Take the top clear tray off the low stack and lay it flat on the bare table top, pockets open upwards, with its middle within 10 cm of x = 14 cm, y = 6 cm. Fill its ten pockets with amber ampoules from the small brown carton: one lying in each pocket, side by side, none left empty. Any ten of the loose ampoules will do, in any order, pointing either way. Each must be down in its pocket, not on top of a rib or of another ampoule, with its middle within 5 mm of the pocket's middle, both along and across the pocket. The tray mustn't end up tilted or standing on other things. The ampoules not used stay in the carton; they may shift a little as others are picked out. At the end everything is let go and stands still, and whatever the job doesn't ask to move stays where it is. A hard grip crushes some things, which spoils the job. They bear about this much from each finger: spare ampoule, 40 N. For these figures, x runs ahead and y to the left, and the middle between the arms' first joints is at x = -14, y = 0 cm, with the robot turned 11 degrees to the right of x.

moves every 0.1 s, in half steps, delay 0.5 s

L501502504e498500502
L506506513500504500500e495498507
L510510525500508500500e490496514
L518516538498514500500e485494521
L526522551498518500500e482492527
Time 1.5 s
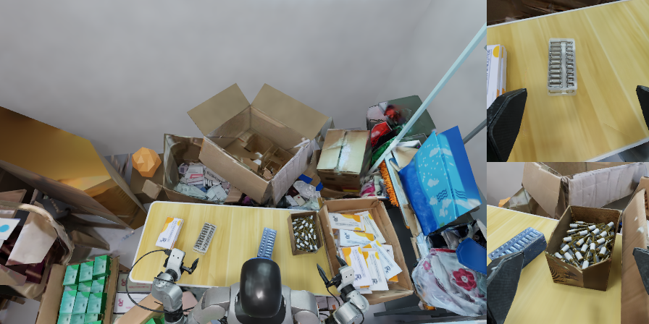C555 R583757312463525590593506536083e567765248 L445761317531559575593497464082e445758253

L533530557498518498500e479488532
L538536563495518497500e479488536
L543542564495516497500e480484538
L542548562494512499500e480482540
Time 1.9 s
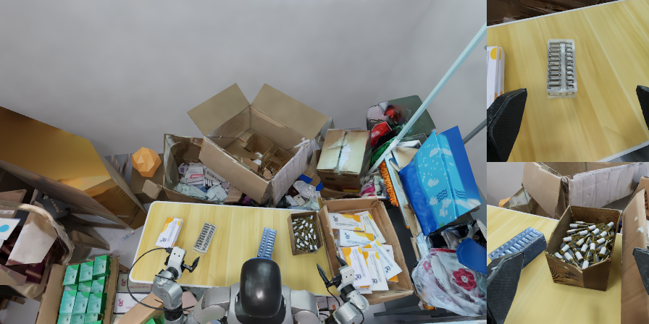C555 R583757312463525590593506536083e567765248 L446763320532559574592497462082e444757254

L539554555492506499500e482480537
L530556550490500502500e482478539
L521558543488494502500e484476537
L510560535488488504500e487476534
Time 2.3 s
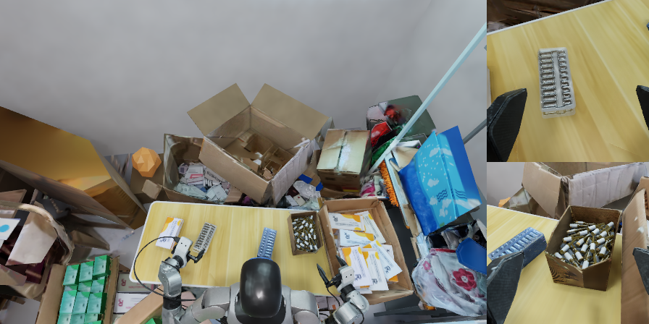C555 R583757312463525590593506536083e567765248 L451768330540560569588496453082e440755260

L496558529487482508500e489476530
L485554521487480510500e490478528
L476546516490480512500e492480524
L473538508492482511500e495482517
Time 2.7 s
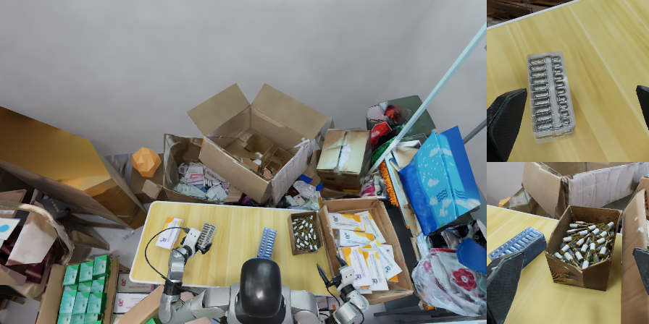C555 R583757312463525590593506536083e567765248 L457778340540565564587495451082e437752267

L475524508496484511500e496486513
L483510509499490506500e497490509
L493498509e499494506
L498490511
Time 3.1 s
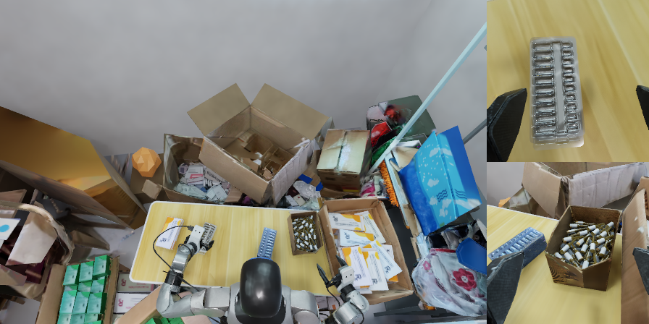C555 R583757312463525590593506536083e567765248 L456789344530573561592496460082e434748272

L498486512
L498486512
L498486512
L499488508
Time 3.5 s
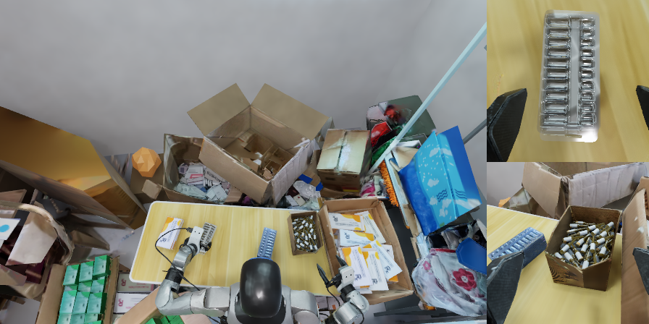C555 R583757312463525590593506536083e567765248 L452796343521578559595499468082e434746274

L499490506
L499492506
L500496502
hold
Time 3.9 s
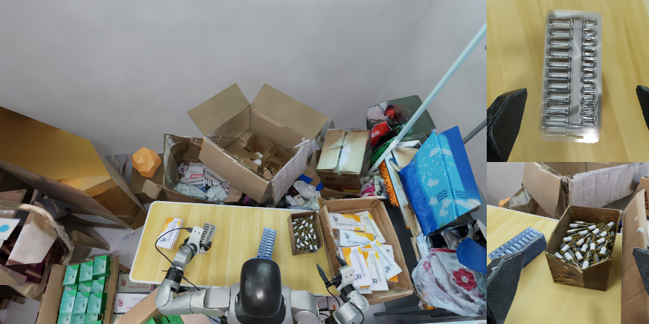C555 R583757312463525590593506536083e567765248 L452796344520578560595499468082e434746274

hold
hold
hold
hold
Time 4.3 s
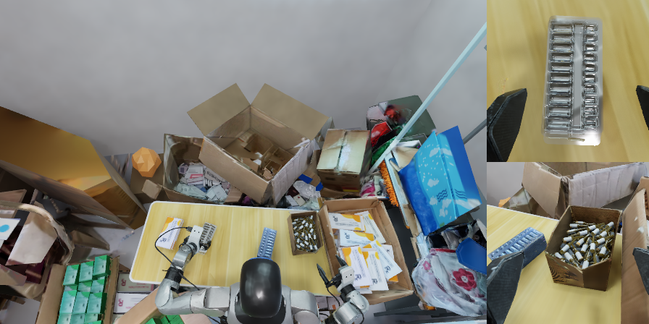C555 R583757312463525590593506536083e567765248 L451795345520577561595500469082e434745275

L503510508
L505516517
L505526521
L503532518
L505534517496502501500
L505530517
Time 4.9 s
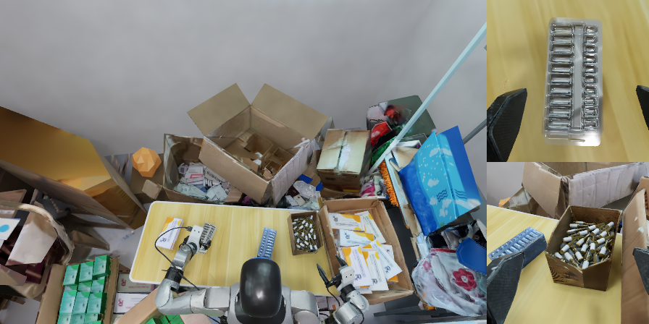C555 R583757312463525590593506536083e567765248 L452794345520576561595500468082e434746275

L504532515
L504532514
L504530512
L504526512
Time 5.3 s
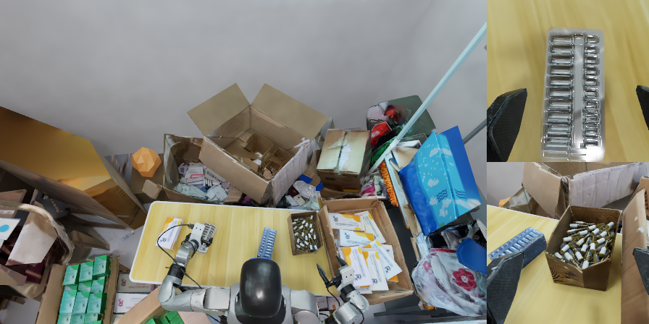C555 R583757312463525590593506536083e567765248 L453797349521576562595499468082e435748279

L504520510
L503520508
L505520505
L505520507
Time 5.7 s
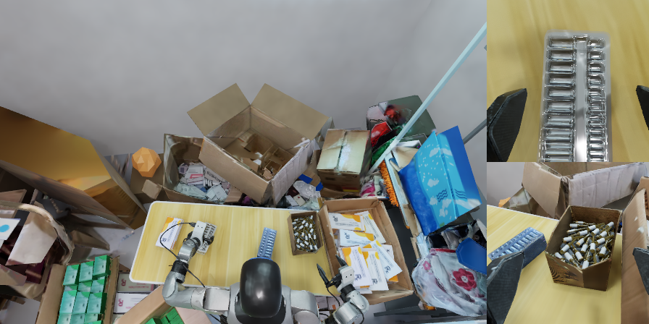C555 R583757312463525590593506536083e567765248 L454801352521576561595499468082e437751282

L505516505
L505512503
L506508501500502502494
L506504501500502502494
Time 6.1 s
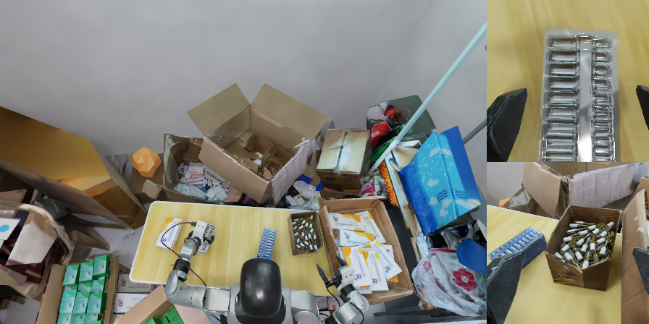C555 R583757312463525590593506536083e567765248 L454805354521577560595499468082e438753284

L506502501500502500488
L508502501500504500488
L508502501500504500488
L504502501500502500490
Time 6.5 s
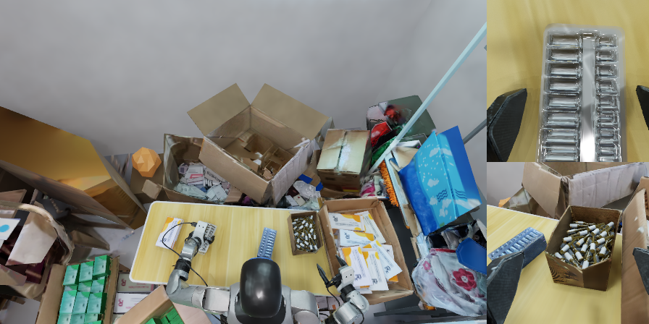C555 R583757312463525590593506536083e567765248 L454807355521577560595499468081e439754285

L504502499500500500492
L502502500500500500494
L502500500500500500494
L502494500500500500504
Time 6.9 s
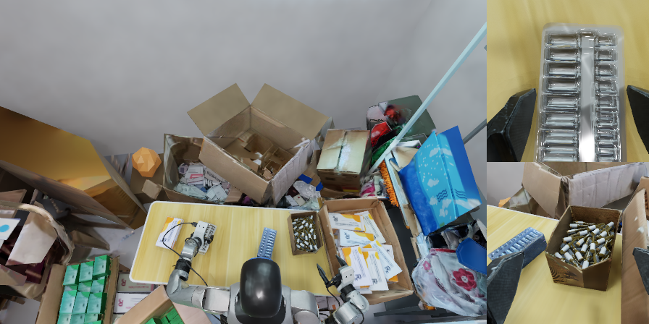C555 R583757312463525590593506536083e567765248 L454807355521577560595500468067e439754285

L502486500
L500474500
L496464501
L496468501
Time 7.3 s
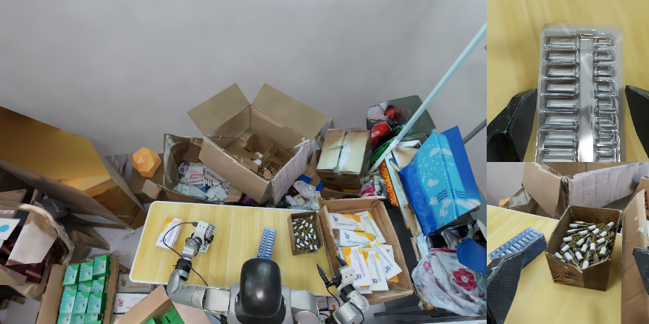C555 R583757312463525590593506536083e567765248 L454807355521577560594500467065e440754285

L498482500
L496492501
L494496501
L494496501
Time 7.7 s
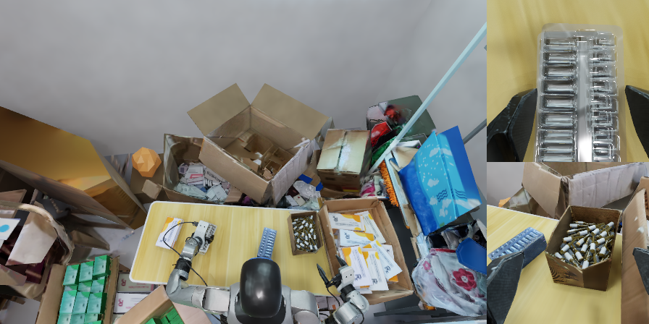C555 R583757312463525590593506536083e567765248 L455805355521577560594500466065e439754285

L494496501
L494496501
L496496501
L498498500
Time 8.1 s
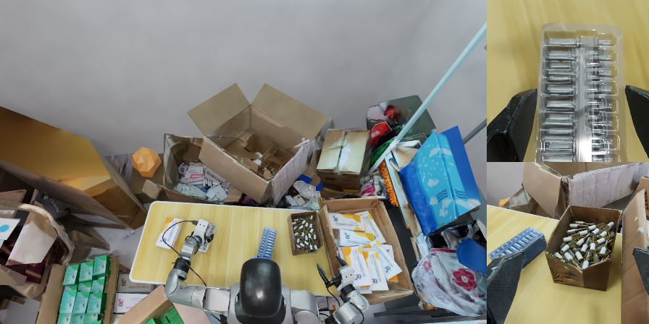C555 R583757312463525590593506536083e567765248 L455802355521577560594500466065e438752285

hold
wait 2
L509498494
L518496487500496500500
L528494483
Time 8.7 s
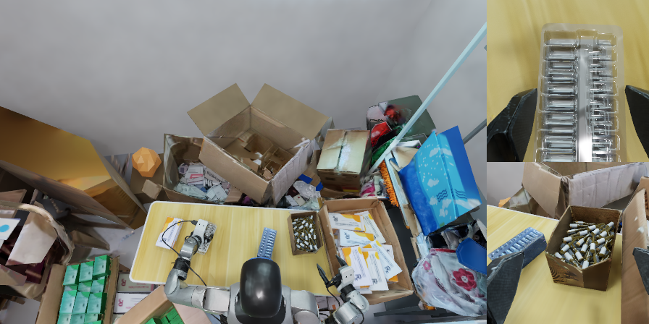C555 R583757312463525590593506536083e567765248 L454802355521577560594500467065e438752284

L532494485500494498500
L534494484500494498500
L534496483500494498500
L534494483
L524496488502498498500
L524498488502496498500
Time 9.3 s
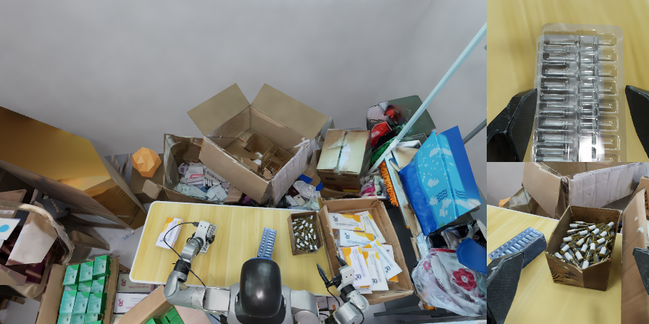C555 R583757312463525590593506536083e567765248 L457801352519577561595501469065e438753283

L528500485
L534500483500494498500
L534500483
L535500480500494498500
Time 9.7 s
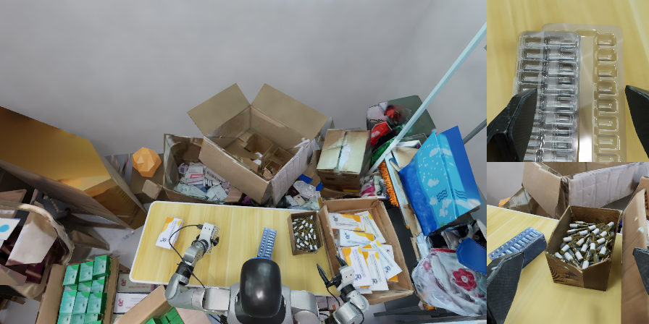C555 R583757312463525590593506536083e567765248 L462800350517577561596501472065e439755281

L533500481
L535500478500496498500
L526502486
L528502483498498498500
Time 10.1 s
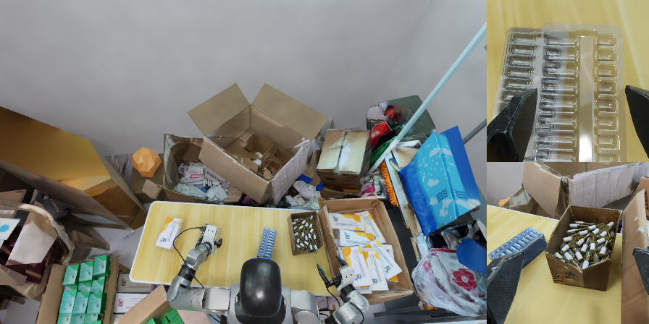C555 R583757312463525590593506536083e567765248 L466800347515577563597501476065e440757280

L529504481498496500500
L537504478
L539504478498496498500
L541508475
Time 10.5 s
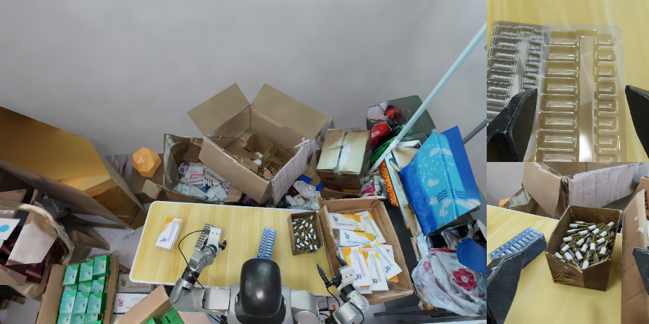C555 R583757312463525590593506536083e567765248 L470800345513576563598501479065e442760278

L542508473498498498500
L538506474498498498500
L533506479
L533506479498500498500
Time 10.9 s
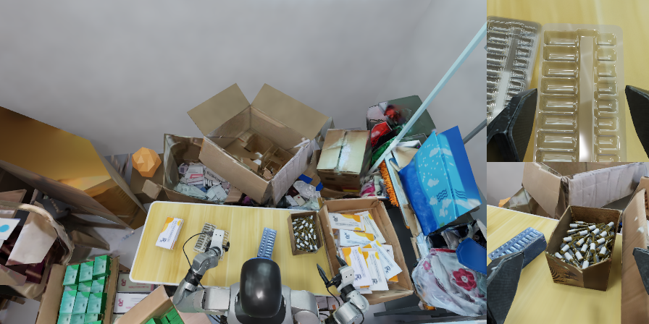C555 R583757312463525590593506536083e567765248 L474799343510576564598502483065e445763277

L537508476498500498500
L545508475497498496500
L545508475
L545506475498498498500
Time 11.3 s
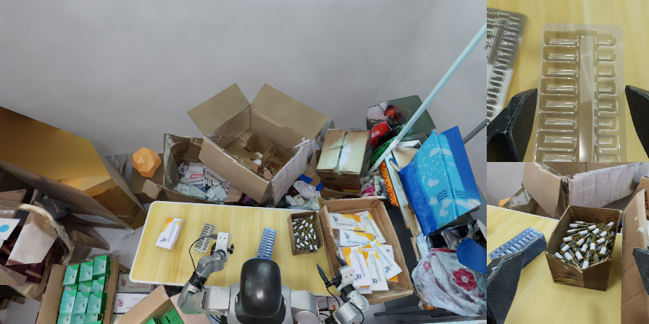C555 R583757312463525590593506536083e567765248 L479799340508576565599502486065e448767276

L542506473
L544506473498498498500
L535504478
L535508480500500498500
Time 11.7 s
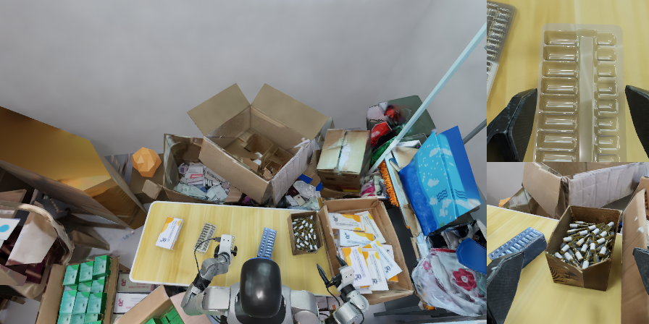C555 R583757312463525590593506536083e567765248 L483800337506576565599502489065e452769275

L537512478
L543514475499500496500
L543512475499498496500
L545512475
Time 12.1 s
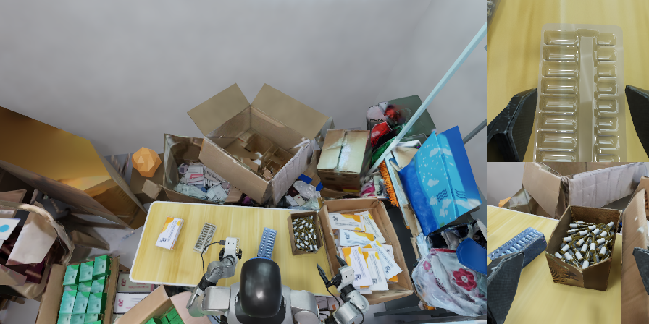C555 R583757312463525590593506536083e567765248 L488800334503576564600502493065e456772274

L545512475500500498500
L545514475500500498500
L537510480
L528516485
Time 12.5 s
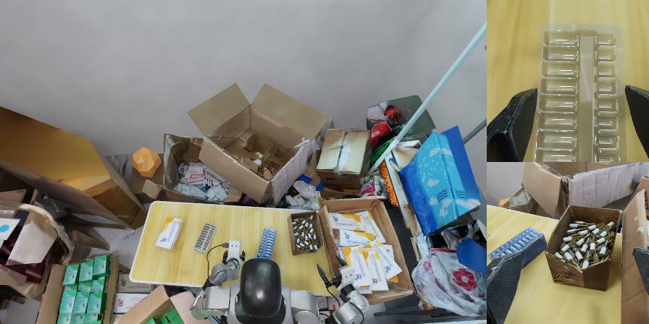C555 R583757312463525590593506536083e567765248 L491802332502576564600502496065e459773272

L522526488
L522526488497504496500
L523520490497504496500
L523516490499506496500
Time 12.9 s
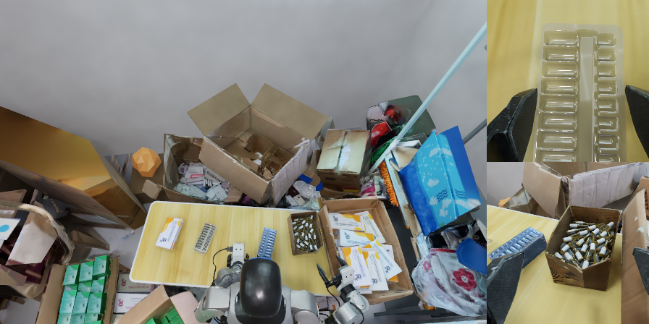C555 R583757312463525590593506536083e567765248 L495804329499576565600502499065e463775269

L522512488499506496500
L522508488499506496500
L522504488499506496517
L522502488499506496517
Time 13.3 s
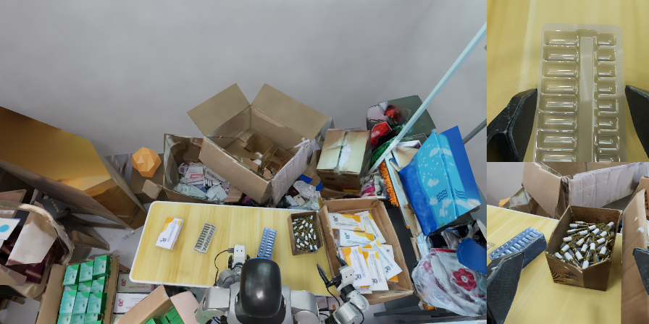C555 R583757312463525590593506536083e567765248 L496808329498576565600503500065e464775268

L522502488497506496511
L522502488497506496500
L517500491
L511500494
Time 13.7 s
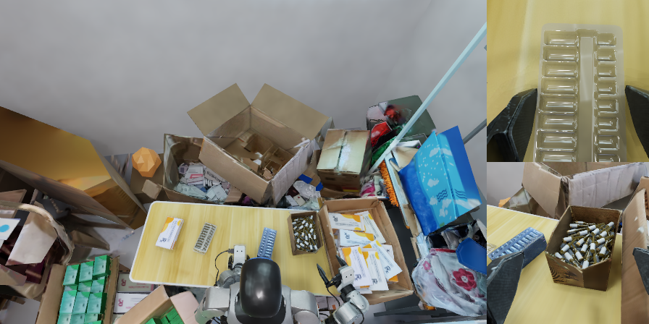C555 R583757312463525590593506536083e567765248 L496809329498576565600503500068e463775268

L508500497
L506486499
L502474500
L500472500
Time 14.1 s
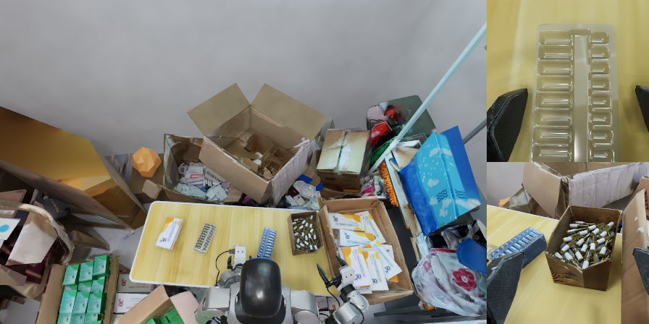C555 R583757312463525590593506536083e567765248 L497810328500576565600502498081e464775268

L499470504
L499468504
L499464504
L498464502
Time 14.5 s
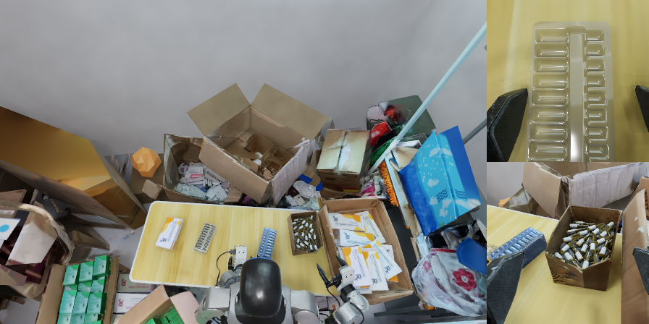C555 R583757312463525590593506536083e567765248 L498809327501577564600502497081e464775268

L498464502
L498476502
L498488502
hold
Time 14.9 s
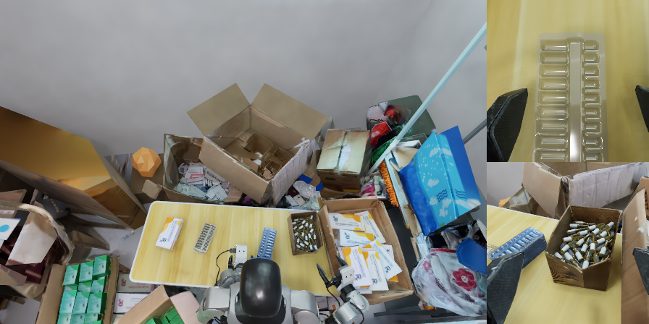C555 R583757312463525590593506536083e567765248 L498804327501577564600502497081e465775269

hold
hold
hold
hold
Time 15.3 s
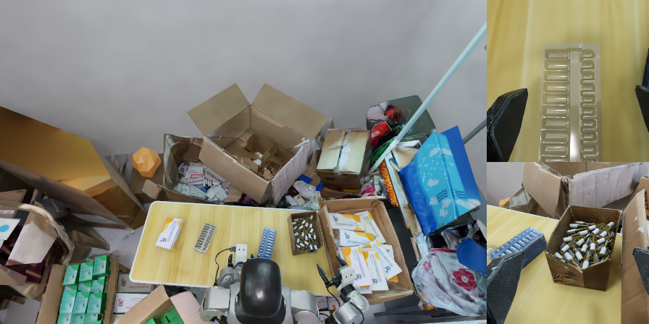C555 R583757312463525590593506536083e567765248 L498799327501576564600502497081e467776271

hold
hold
L488502504500496502500e496498499
L452506516502486512500e486496498
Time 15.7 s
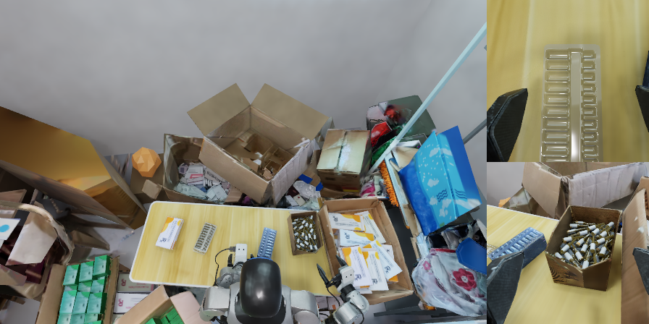C555 R583757312463525590593506536083e567765248 L498798328501576564600502497081e467776271

L401510530506474523500e471492498
L348508540508462535500e457486499
L304494543511452545500e447480498
L277472537514444550500e443474499
L264446529518442552500e441470499
L268422517522444551500e443466499
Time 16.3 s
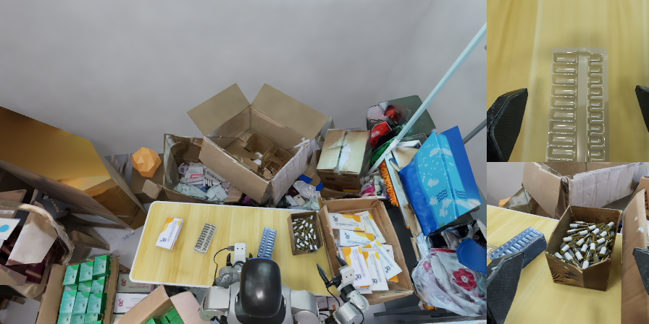C555 R583757312463525590593506536083e567765248 L494798329496576565600505501081e465775271

L284404504524448549500e449464500
L315398493523454545500e456466501
L354406489520462535500e466472501
L403432487514472524500e478480501
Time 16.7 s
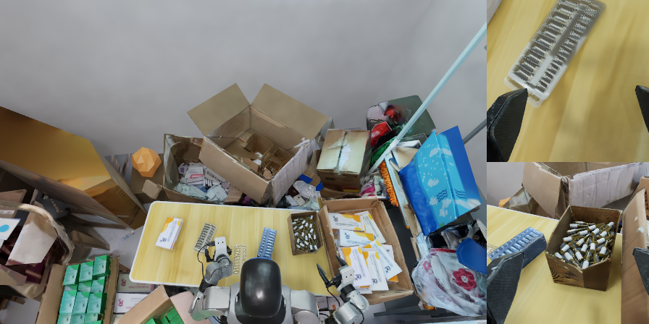C555 R583757312463525590593506536083e567765248 L462797336460566564592529528081e457772271

L446460490508484515500e488490500
L471478495504492510500
L479484495503494508500
L481488495501494506500
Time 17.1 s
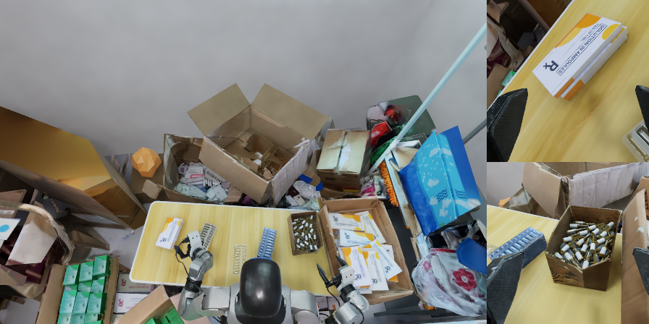C555 R583757312463525590593506536083e567765248 L428783338428543555570546555081e448767271

L481488495501494506500
L483488497501494506500
L488490498503496504500
L492494499
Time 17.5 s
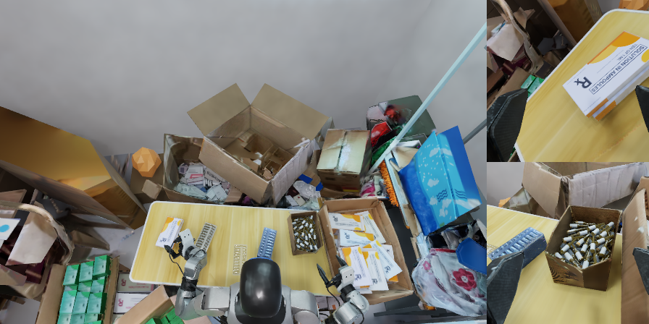C555 R583757312463525590593506536083e567765248 L421778337422536551563548562081e446765271

L496496499
hold
hold
hold
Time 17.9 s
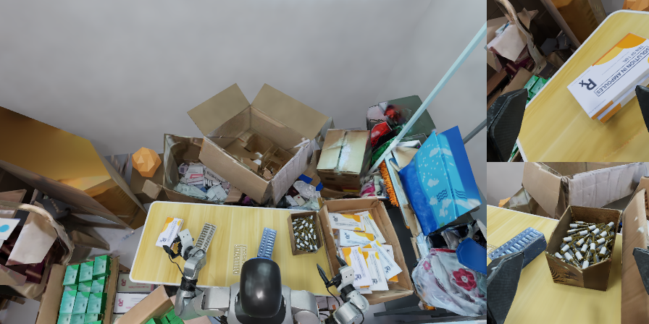C555 R583757312463525590593506536083e567765248 L419777337421535550561548563081e446765271

hold
R498500502e500500502
R491498509502494502500e505502505
R483496519503490504500e508502513
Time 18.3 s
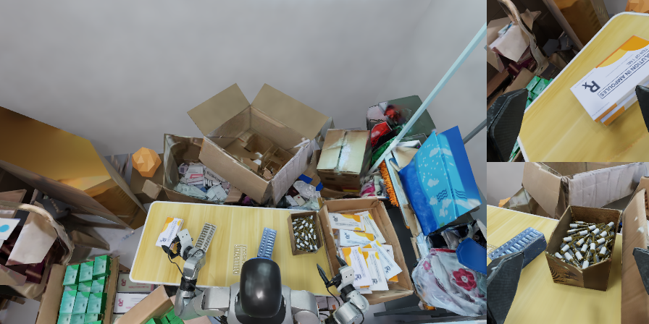C555 R583757312463525590593506536083e567765249 L418776336420534549560548564081e446765271

R472494531505482505500e515504520
R462490538505476507500e519504529
R452488544505470507500e522504535
R443488548505466507500e525502541
R431488551505462507500e526500547
R421486551503458508500e527498552
R414484548501454504500e530494560
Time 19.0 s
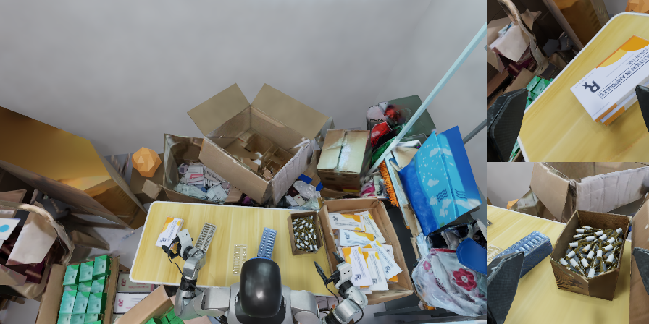C555 R580756315456523587590507543083e569765251 L418776336420534549560548564081e446765271

R408486543498452500500e530488564
R404490535495450497500e529484566
R401496528493450493500e527478567
R404500519490450489500e525472569
